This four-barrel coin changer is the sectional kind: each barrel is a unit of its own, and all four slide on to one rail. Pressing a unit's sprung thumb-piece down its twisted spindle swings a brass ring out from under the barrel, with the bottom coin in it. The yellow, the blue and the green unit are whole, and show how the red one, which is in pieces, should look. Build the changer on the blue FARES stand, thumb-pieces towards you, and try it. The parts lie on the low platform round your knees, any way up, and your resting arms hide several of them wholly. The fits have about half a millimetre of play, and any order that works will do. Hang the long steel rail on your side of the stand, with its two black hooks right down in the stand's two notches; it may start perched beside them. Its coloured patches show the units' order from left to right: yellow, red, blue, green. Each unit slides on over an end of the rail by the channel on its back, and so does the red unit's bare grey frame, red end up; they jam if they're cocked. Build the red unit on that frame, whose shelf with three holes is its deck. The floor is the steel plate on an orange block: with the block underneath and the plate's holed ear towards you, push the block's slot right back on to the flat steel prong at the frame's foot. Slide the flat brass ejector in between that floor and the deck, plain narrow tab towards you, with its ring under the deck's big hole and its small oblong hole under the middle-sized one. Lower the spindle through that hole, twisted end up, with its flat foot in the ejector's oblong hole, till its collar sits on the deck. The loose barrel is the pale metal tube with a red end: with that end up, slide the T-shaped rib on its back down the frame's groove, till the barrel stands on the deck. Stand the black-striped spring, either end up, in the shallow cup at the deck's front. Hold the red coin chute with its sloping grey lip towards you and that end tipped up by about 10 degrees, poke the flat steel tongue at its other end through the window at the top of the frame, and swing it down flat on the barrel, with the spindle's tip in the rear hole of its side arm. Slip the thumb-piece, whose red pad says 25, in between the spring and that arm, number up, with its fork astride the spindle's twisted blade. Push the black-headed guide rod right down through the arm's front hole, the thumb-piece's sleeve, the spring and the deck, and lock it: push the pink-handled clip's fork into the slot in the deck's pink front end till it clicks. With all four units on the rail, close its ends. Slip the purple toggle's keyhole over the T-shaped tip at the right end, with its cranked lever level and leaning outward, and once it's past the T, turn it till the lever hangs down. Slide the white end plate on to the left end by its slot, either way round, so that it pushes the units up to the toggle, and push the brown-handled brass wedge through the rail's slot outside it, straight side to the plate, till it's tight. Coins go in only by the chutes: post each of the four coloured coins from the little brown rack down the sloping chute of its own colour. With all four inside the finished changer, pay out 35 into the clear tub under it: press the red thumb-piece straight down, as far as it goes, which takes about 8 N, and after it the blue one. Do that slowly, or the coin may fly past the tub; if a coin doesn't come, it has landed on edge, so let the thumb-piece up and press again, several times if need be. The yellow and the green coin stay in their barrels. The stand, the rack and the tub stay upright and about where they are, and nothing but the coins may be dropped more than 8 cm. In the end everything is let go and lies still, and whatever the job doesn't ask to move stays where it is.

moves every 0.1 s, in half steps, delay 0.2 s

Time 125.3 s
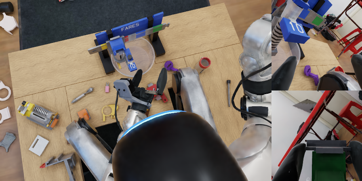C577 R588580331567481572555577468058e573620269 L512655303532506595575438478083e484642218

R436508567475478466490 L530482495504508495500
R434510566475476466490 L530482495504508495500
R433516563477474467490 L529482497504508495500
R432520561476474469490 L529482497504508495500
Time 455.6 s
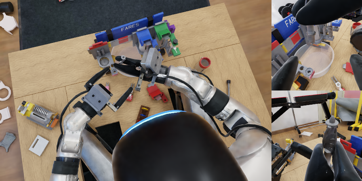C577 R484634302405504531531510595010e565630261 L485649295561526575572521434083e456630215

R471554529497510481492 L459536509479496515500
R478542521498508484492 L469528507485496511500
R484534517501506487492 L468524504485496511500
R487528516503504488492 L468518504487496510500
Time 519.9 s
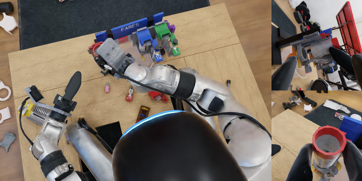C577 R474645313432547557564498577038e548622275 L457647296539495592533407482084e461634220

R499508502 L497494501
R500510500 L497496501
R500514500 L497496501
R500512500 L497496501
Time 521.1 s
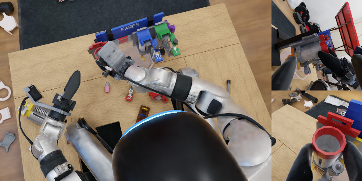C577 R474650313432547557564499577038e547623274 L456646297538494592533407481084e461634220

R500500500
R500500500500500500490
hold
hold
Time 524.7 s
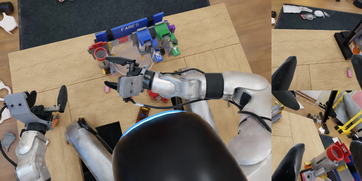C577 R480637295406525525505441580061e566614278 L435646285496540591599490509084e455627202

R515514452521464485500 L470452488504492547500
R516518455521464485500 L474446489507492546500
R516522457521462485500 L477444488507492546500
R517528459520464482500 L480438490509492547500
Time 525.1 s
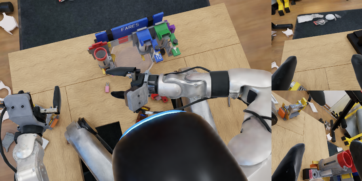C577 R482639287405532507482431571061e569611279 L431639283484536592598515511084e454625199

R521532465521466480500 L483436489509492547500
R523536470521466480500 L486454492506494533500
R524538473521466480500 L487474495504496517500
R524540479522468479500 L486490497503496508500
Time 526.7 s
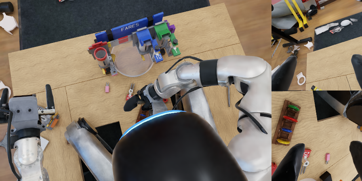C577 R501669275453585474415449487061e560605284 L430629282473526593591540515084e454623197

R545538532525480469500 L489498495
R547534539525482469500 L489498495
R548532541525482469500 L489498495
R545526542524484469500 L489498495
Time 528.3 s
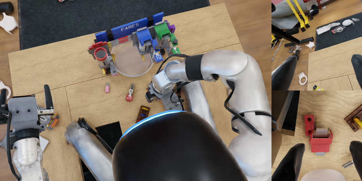C577 R519680289499600500413499452061e552604286 L429628282472525593590541516084e454623196

R503498510
R501498509
R501498507
R501498509
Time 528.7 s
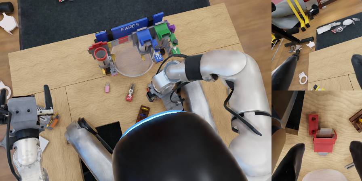C577 R519680289501600501413501451061e552604286 L429628282471525592590541517084e454623196

R501498507
R501498507
R501498509
R501498507
R501498507
R501498509
R501498509
R501498507
R501498509
R501498509
R501498509
R501498509
R501498509
R501498509
R501498509
R501498509
R501498509
R501500507
R502500505
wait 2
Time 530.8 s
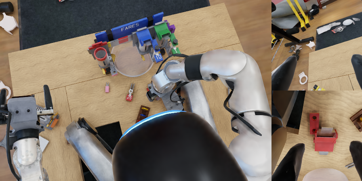C577 R519680290501600501413501451061e552604286 L429628282471525592590541517084e454623196

R499514502503502499500
R497526503505504498500
R497530503508504497500
R499520502505504498500
R503518503
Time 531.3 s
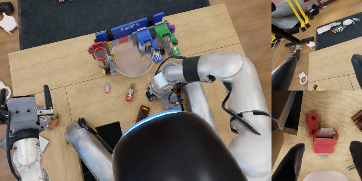C577 R518683290501600503412503453061e550605285 L429628282471525592590541517084e454623196

R504518502
R502520501501500498500
R503514499
R503514499
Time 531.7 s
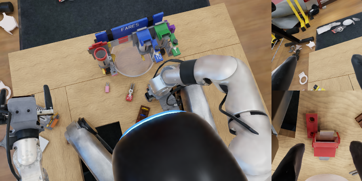C577 R518686291502600505411504454061e549608285 L429628282471525592590541517084e454623196

R504516500
R504518500
R504512500
R503506499
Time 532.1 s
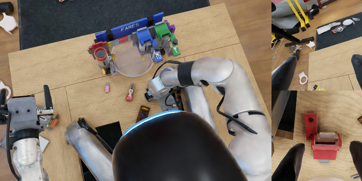C577 R518688291502600506411504454061e548609284 L429628282471525592590541517084e454623196

R503504497
R502502494
R502502494
R502502496
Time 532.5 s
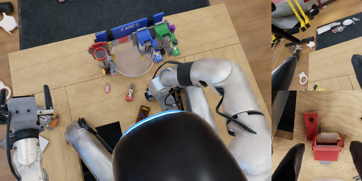C577 R519689291502600506411505454061e548609284 L429628282471525592590541517084e454623196

R503504497
R503504497
R502502496
R502502494
R502502494
R502502496
R503502497
R503502497
R503502497
R503502497
R503504497
R503502497
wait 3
R501502498500500500460
R501502498500500500460
R501500498500500500460
R500500500500500500463
R501500498500500500463
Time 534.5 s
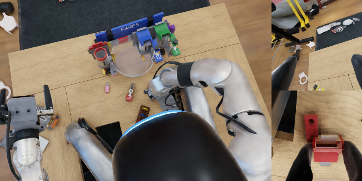C577 R519689291502600505411504454038e548610284 L429628282471525592590541517084e454623196

R500502500501500498463
hold
hold
hold
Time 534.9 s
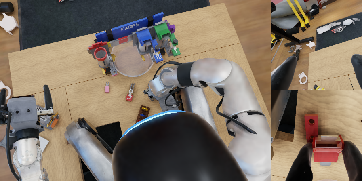C577 R519689291503600506411505454038e548609284 L429628282471525592590541517084e454623196

hold
R499470497499502502490
R497440497
R490440492
R472462478491508518490
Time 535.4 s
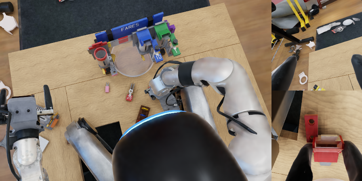C577 R521685292504600507411507454038e549608284 L429628282471525592590541517084e454623196

R468478474485518526490
R463482479483524532490
R459484479482526534490
R460484486484526534490
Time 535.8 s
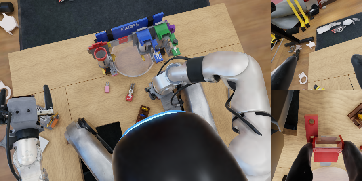C577 R517680289494600500408494461038e554604286 L429628282471525592590541517084e454623196

R461482490486528535490
R462476497487528536490 L507498514501504513460
R462474502489528537490 L514496525504508528460
R465470507492528536490 L523494533506512537467
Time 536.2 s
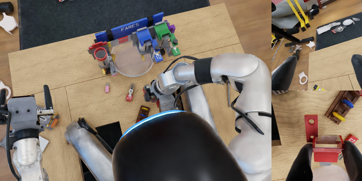C577 R513678286475597494406474478038e559605285 L429628282472525593589542516071e454624197

R465468512492530536490 L529494534507514540486
R467462517494530536490 L540494534507516540495
R466460519496528537490 L547494534507518540500
R466454519497526538490 L554494531510520539500
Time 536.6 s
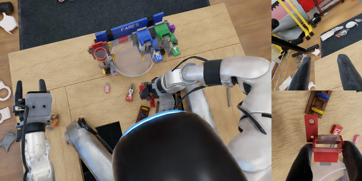C577 R509674288456590496411455496038e564605283 L433627288474515596579560512039e454624199

R464450520499524540490 L558496528508522538500
R462444519500524541490 L565498527509524536500
R462442519502522542490 L570500524510526534500
R463436517504520543490 L574504520509528532500
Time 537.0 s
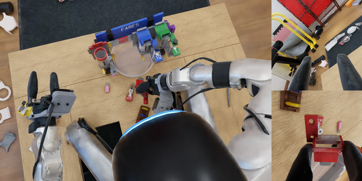C577 R504668291437578503422438509038e569605281 L443627293484505599565576506039e453625202

R465432518506518544490 L577506517509530532500
R469426518508518544490 L582508512509530530500
R471424518510518543490 L585510509508532527500
R478420521512518544490 L587514503508532527500
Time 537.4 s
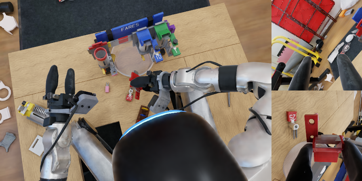C577 R499657294420558515443419515038e573605279 L457628296503498600547588500039e453626204

R483418525513518542490 L588516501508534527500
R495416528516518541490 L588520495507534525500
R501412530516520539490 L589520489506536522500
R508416529517518537490 L582522484505534519500
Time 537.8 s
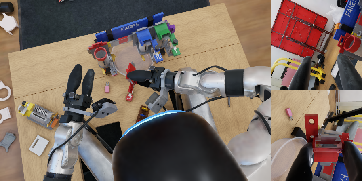C577 R497646297412540525463408514038e576605277 L470630296521496598534594496039e453627206

R509424525515516532490 L571520484506530518500
R510438519514514525490 L560518486505524515500
R504458510508510516490 L538508492503516508500
R501474507504504510490 L532506491502514505500
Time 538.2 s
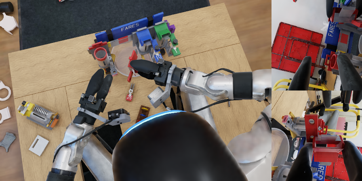C577 R499634302410521538481402509038e579604275 L483634293540497592521598494039e454627208

R498484504502502505490 L529506492502512505500
R499490502 L528508490502512505500
R499492502 L525506493501510503500
R497490501 L522504494501510503500
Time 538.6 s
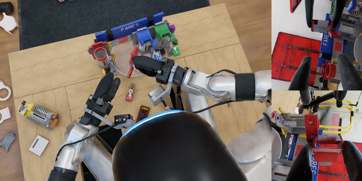C577 R499633302410518539484402508038e580603275 L487636291546499589517598493039e454627208

R497492501 L521502496501510503500
R498492499 L522502494501510503500
R497490501 L520504493501508503500
R497490501 L515502495502506501500
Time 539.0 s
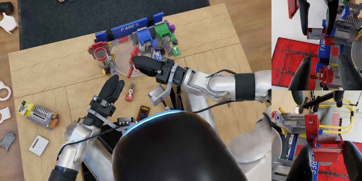C577 R499633302410518539483402508038e580603275 L490637290550500587514599492039e454627209

R498490499 L512498498
R498490499 L506496500
R497490501 L506496500
R499492502 L506496500
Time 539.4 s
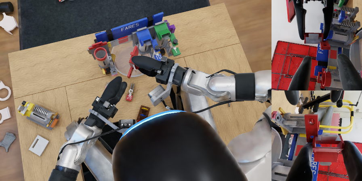C577 R499633302410518539484402508038e579603275 L491638290551500586513599492039e454627209

R499492502 L504496502
R499492502 L504496502
R499492502 L504496502
R499492502 L506496500
R499492502 L506496500
R499492502 L504496502
R499492502 L504496502
R499492502 L504496502
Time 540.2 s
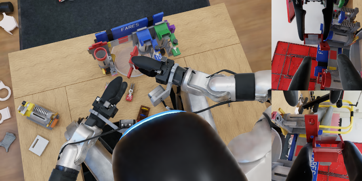C577 R499633302410518539484402508038e580603275 L491637290552499585513599493039e454627209

R499492502 L502496501
R499492502 L502496501
R499492502 L502496501
R499492502 L504496502
R499492502 L502496501
R499492502 L503498499
R499492502
R499494502
R500494500
R500494500
R500494500
R499494502
R499494502
R500496500
R500496500
R500496500
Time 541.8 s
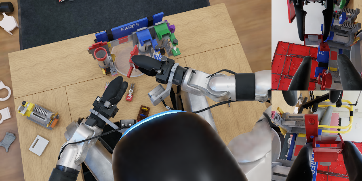C577 R499632302410518540484402508038e580603275 L491637290552499585513599493039e454628209

R500496500 L510500513502496501500
R500496500 L518502520501494503500
L521504524502492505500
R500496500 L511504515502496505500
L509502515
L507502514
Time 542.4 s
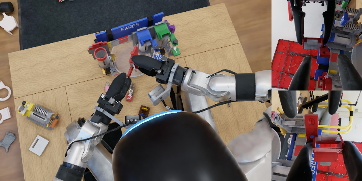C577 R499632302410517540484402508038e580603275 L494637293549498587514599495039e456630211

L508504516
L507504516
L507504516
L507504516
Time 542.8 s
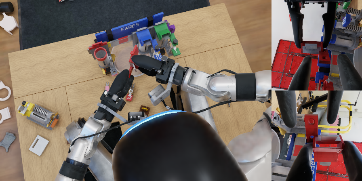C577 R499632302410517540485401508038e580603275 L496637296549497587514599495038e457631214

L505504513
L501504507
L500504504
hold
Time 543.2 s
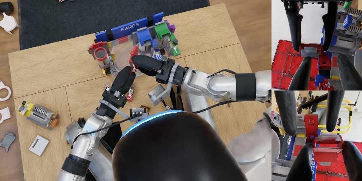C577 R499632302410517540485401508038e580603275 L497637297549498587514599495038e458632215

hold
hold
L501500503501498503462
L500500500499498502462
L500500500499500502476
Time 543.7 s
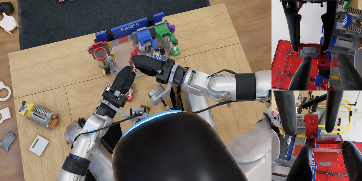C577 R499632302410517540485401508038e580603275 L497638297549498587513599495024e458632215

L500500500499500502485
L500502500499500502485
L501502498499500502485
hold
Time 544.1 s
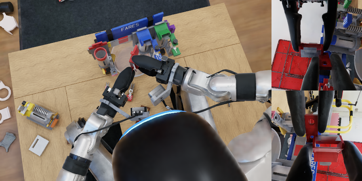C577 R499632302410517540484402508038e580603275 L497637298548498588513599495016e458632215

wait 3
R497500501502500501516
R497500501502500501516
R498500499500500500513
R502504501
R502504501
R500504500
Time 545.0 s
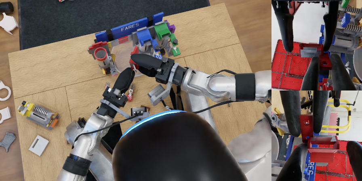C577 R499631302410516540486401507052e580603274 L497638297548499588512599494016e458632215

R502504501
R515502495
R526500489
R529500486
R516500487
R513500490
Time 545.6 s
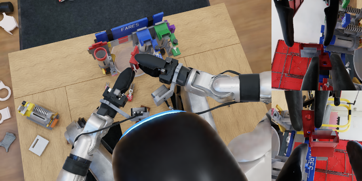C577 R503631302410516541485401506052e582601273 L497638297548499588512599494016e458632215

R515502491
R517504490
R515504489
R517504490
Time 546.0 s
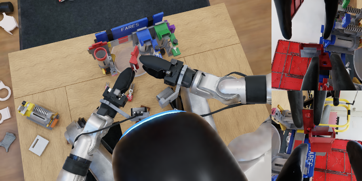C577 R505630300410516541486401506052e584599272 L497638297548499588512599494016e458632215

R516504492
R511504494
R506506496
R503508497
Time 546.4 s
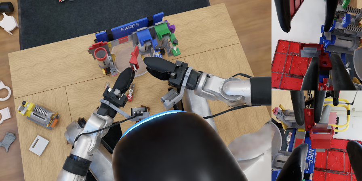C577 R507629299410515540486401506052e585597271 L497638297548499588512599494016e458632215

R503508497
R503508497
R503508497
R504510500
R504510500
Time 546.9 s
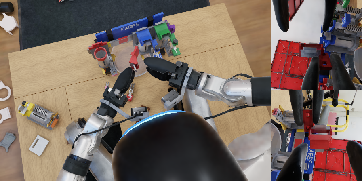C577 R507629299410515540487401506052e585597271 L497638297548499588512599494016e458632215

R506510500
R506510500
R504510500
R504510500
R504510500
R504510500
R504510500
R504510500
R504508500
R503506499
R502504501
R502504501
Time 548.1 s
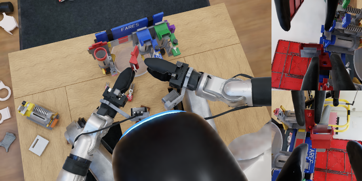C577 R508630299410516540485401507052e585597271 L497638297548499588512599494016e459632215

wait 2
L479498513500488489490e504504500
L441500532496466472490e514510502
L423508540494456467490e517514501
L443512524494468478490e512510498
L473512508497484492490
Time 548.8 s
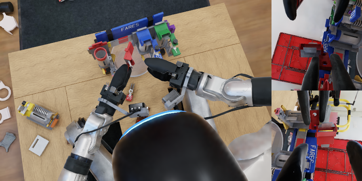C577 R508630299410516540485401507052e585597271 L490637301535494594525597497016e460633215

L491508501
L496506500
L498506499
L498506499
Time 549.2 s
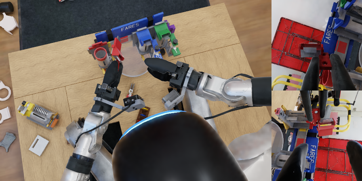C577 R508630299410517540485401507052e585597271 L487637303529494596529596498016e461634215

L498506499
L500506500
L500504500
L500504500
L501504498
L501504498
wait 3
L502498501499500497490e500500500
L504488502503500486490e503502503
